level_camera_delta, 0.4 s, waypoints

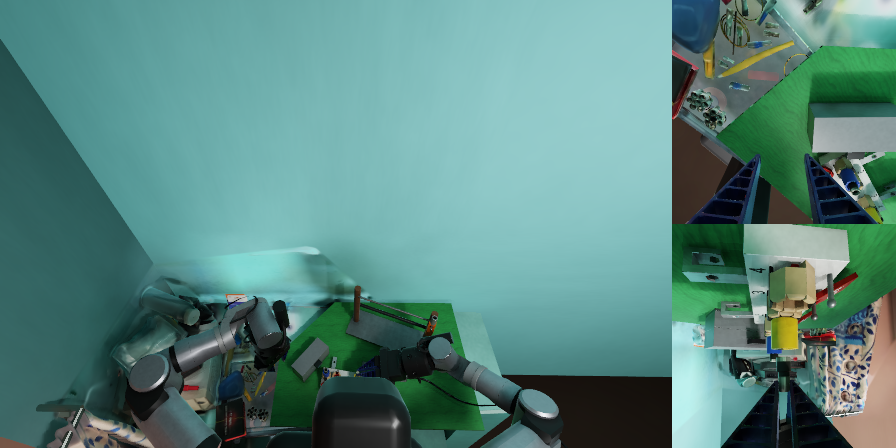R 59 1092 398, -85 52 2, -2 1 -100, 11. L -206 1045 409, -3 100 2, 65 0 76, 39. Camera 1267, -1 71 71, 100 2 0

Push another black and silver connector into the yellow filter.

R500510499500500500489 L500500500500500500501
